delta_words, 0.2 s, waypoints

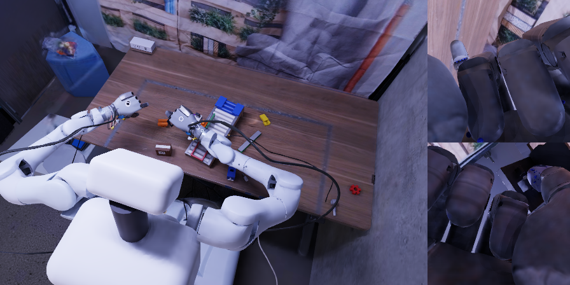R -185 1054 771, -27 63 73, 52 73 -44, 0, tips -42 -160 232, -41 -165 232, -19 -135 143, 4 -133 146, 21 -137 140. L -349 1083 836, -5 72 70, 70 -47 53, 50, tips -86 136 217, -86 199 218, -35 142 113, -14 142 110, 7 145 107. Camera 1221, 0 86 51, 100 0 0

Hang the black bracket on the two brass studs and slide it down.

R right 31 up 12 near 11 tipaway 3 ccw 2 tipleft 1 close 1t500500500i500500500m500500500 L right 0 tipaway 0 close 1t500500500i500501500m500500500
